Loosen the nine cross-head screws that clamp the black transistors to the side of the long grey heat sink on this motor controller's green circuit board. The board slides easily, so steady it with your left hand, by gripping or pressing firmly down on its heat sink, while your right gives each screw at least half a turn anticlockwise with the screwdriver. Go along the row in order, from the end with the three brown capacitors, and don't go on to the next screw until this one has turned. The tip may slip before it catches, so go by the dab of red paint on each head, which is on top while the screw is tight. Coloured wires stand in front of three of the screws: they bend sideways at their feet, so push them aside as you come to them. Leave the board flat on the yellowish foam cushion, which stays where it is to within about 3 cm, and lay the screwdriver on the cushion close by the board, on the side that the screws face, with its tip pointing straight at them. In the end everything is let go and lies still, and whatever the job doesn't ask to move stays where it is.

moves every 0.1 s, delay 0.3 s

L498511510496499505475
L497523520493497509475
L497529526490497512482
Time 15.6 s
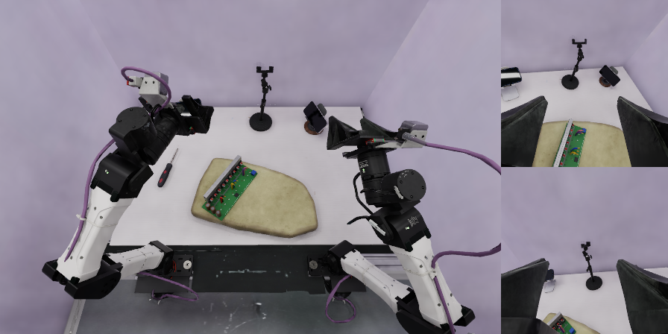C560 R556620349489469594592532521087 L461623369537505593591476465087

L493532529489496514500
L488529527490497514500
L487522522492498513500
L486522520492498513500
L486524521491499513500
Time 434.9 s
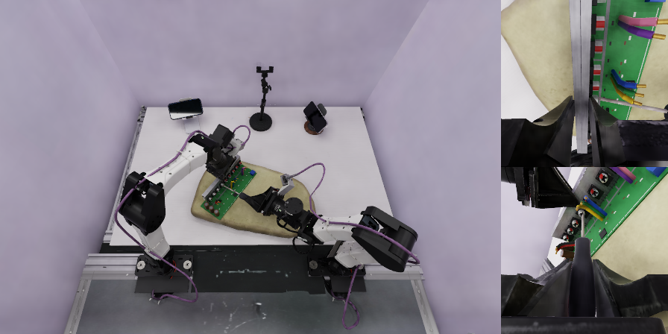C560 R498718341428521566548584527024 L469722371516596522579501439017

R506500496 L489539457477500509490
R508499495502499500490 L490539458477500510490
R510499493504499498490 L489539457477500510490
R512499492508497495490 L490539458476500509490
R513500491512496491490 L489539457476500510490
R511503492516495486490 L489539458477500510490
R511508492518494482490 L489539457476500510490
R509513492524492476490 L489539457477500509490
R508517493529490471490 L489540457476500510490
R507519492534488467490 L489539457477500509490
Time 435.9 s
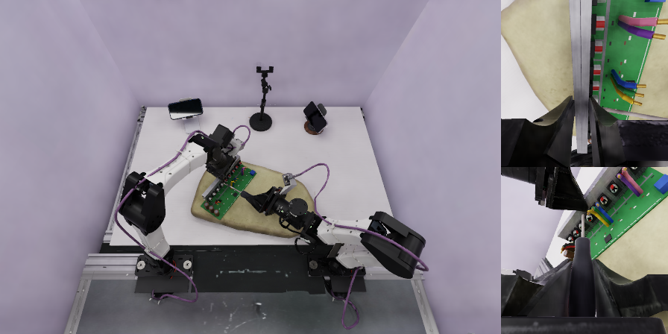C560 R500713341427513567550576541024 L469722371516596522579501439017

R505517491537487466490 L489539458477500509490
R502514488534487469490 L489539457477500509490
R499511486530488473490 L490539458477500509490
R500510488509494490490 L490540458476500510490
R502509492489501504490 L489540458476500510490
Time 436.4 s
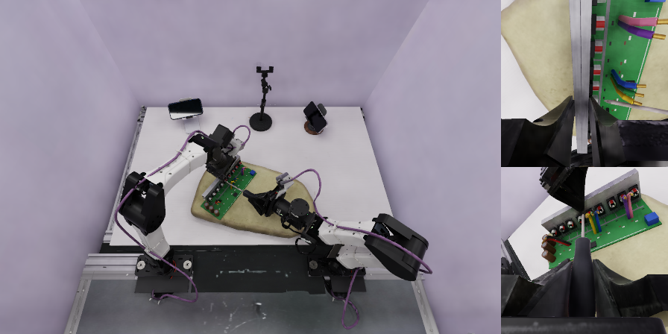C560 R502715342424512564563537568024 L469722371516596522579501439017

R505509496472507516490 L489539458477500509490
R505509496463510523490 L489538457477500509490
R506510496458512526490 L489539457477500509490
R507512498455514527490 L490540458476500510490
R508515501458513523490 L490540458476500510490
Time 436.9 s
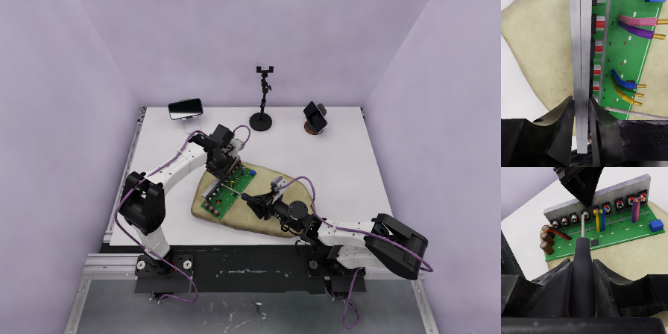C560 R500714339422512562560542568024 L469722371516596522579501439017

R508516504463511520490 L490539458477500509490
R507517505474508512490 L489538457477500509490
R504517504483505506490 L489538457477500509490
R501516501489502501490 L490539458477500509490
R500512501493501500490 L490540458476500510490
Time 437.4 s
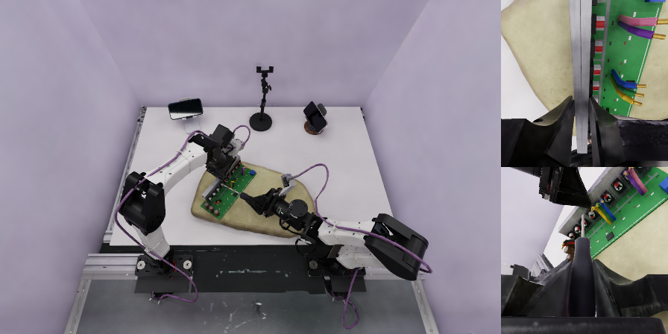C560 R500714340427516566548581534024 L469722371516596522579501439017

R500508502496501500490 L489540458476500510490
R499506502 L489539458477500510490
R498505503 L489538457477500509490
R497503503 L489539457477500509490
R497503504 L489539458477500510490
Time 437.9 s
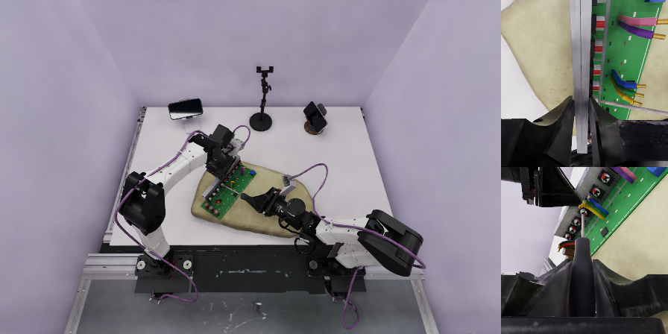C560 R499717340427520566548584527024 L469722371516596522579501439017

R497503503 L490539458477500510490
R498503503 L489539458477500509490
R498503503 L489539458477500510490
R498504503 L489539458477500510490
R497504503 L489540458476500510490
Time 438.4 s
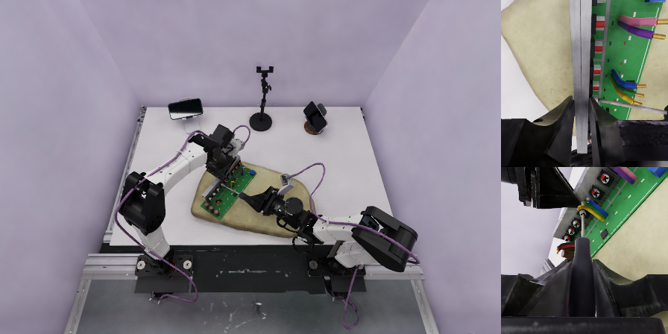C560 R498718341428520566547584527024 L469722371516596522579501439017

R500500500500500500490 L489539457476500510490
L489539457476500509490
R501500499 L489538457477500509490
L489539457477500509490
R499501499503499498490 L490539457476500509490
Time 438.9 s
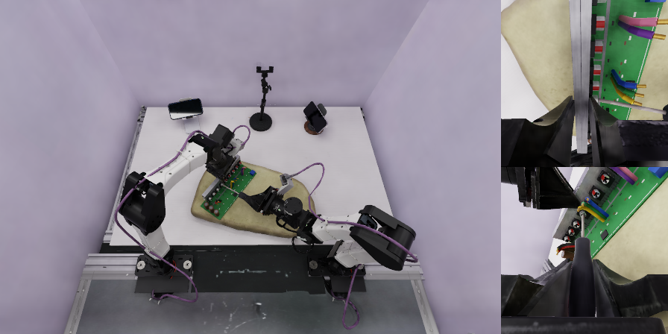C560 R497718342427520566547584527024 L469722371516596522579501439017

R497503498506498496490 L490539458476500509490
R497503499516495488490 L490539458476500509490
R499503500526493482490 L489539457476500509490
R501502498533490477490 L489539456477500509490
R503502497537489474490 L490539456476500509490
R504502496538489473490 L490539457476500509490
R503503497539489472490 L490539458476500509490
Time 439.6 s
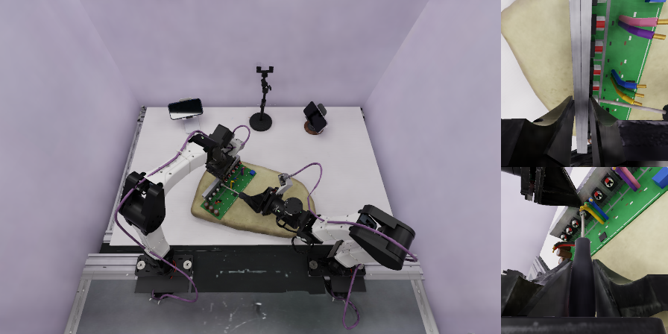C560 R498718342426517565554572543024 L469722371516596522579501439017

R503503498540489472490 L490539457476500509490
R502503499540488471490 L490539456477500509490
R501504500540488471490 L490539456476500509490
R500504501540488471490 L490539457476500509490
R499504502540489471490 L490539458476500509490
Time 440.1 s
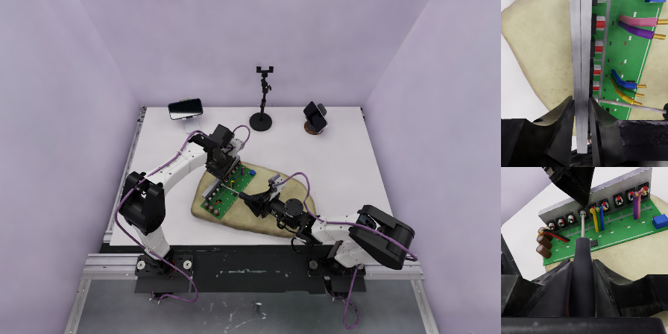C560 R498718342421513560561528574024 L469722371516596522579501439017

R499504502540489471490 L490539457476500509490
R500504502540489471490 L490539456477500509490
R501504502541489471490 L490539456477500509490
R503503501541489470490 L490539457476500509490
R504503500541489470490 L490539457476500509490
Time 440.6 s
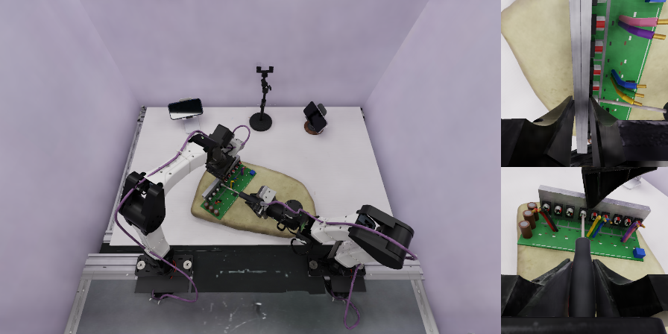C560 R498718343417512554550475583024 L469722371516596522579501439017

R506503500541489470490 L490539458476500509490
R506503500541490471490 L490539457476500509490
R506503501540490471490 L490539457476500509490
R504502501540490471490 L490539456476500509490
R503503502540490471490 L490539456477500509490
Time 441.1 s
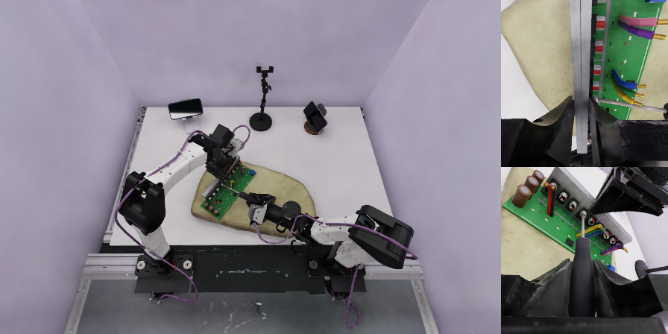C560 R498717344413516547522428566024 L469722371516596522579501439017

R502503503541490471490 L490539456476500509490
R501502504541490471490 L490539457477500509490
R500502504541490471490 L490539458476500509490
R500502503540489471490 L490539457477500509490
R499502502540488471490 L490539457477500509490
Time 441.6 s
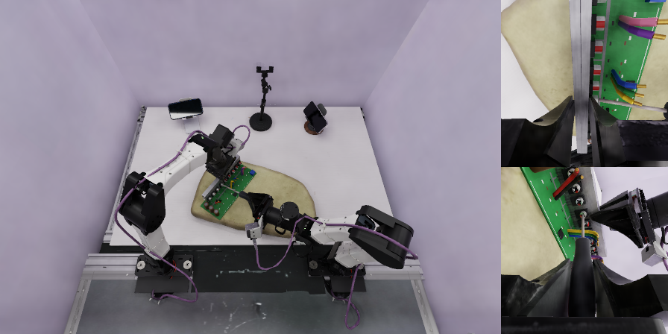C560 R498716344413523543489405528024 L469722371516596522579501439017

R499501502530492478490 L490539457476500509490
R498501502519494485490 L490539457476500509490
R498500502510497491490 L490539457476500509490
R498500502505499495490 L490539457476500509490
R500500500500500500490 L490539457476500509490
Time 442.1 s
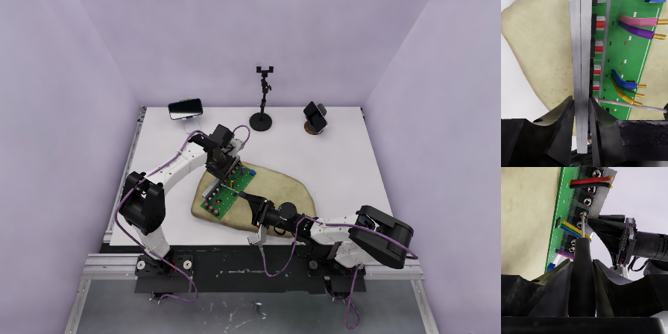C560 R498716343414530542462408487024 L469722371516596522579501439017

R500500500500500500490 L490540457476500509490
L490539456476500509490
L490539456476500509490
L490539457476500509490
L490539457476500509490
L490539457476500509490
L490538456477500509490
L490538456477500509490
L490539457476500509490
L490539458476500509490
L490539457476500509490
L490539456476500509490
R501499498496502502490 L490539456476500509490
R502498495491504505490 L490539457476500509490
R503497495490505505490 L490539457476500509490
R507497495491505505490 L490539456476500509490
R509497494493504504490 L490539456476500509490
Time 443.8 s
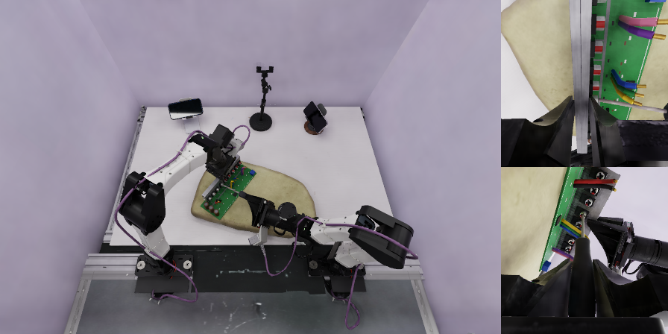C560 R498716343415530543461409485024 L469722371516596522579501439017

R511497493495503503490 L490539456477500509490
R513498492496502503490 L490539457476500509490
R514499492496502502490 L490539457476500509490
R513500492496502502490 L490539457476500509490
R513508491495502500490 L490539456476500509490
